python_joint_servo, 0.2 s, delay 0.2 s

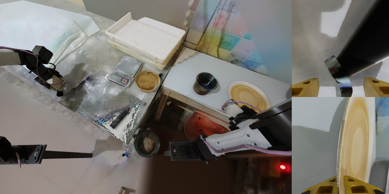R joints -68 99 18 47 -26 -100, 194 -691 34, 69 -53 -50, 32 -40 86, 3. L joints -10 118 78 -46 -10 112, 388 359 17, 10 15 -98, -85 52 -1, 47. Camera -21 -177 615, 46 -1 -89, -2 -100 0
right.servo_j([-1.194, 1.726, 0.308, 0.824, -0.459, -1.738])
right.gripper.move(0.003)
left.servo_j([-0.176, 2.061, 1.366, -0.800, -0.169, 1.949])
left.gripper.move(0.047)

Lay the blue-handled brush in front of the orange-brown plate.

right.servo_j([-1.202, 1.688, 0.316, 0.956, -0.489, -1.726])
right.gripper.move(0.000)
left.gripper.move(0.046)
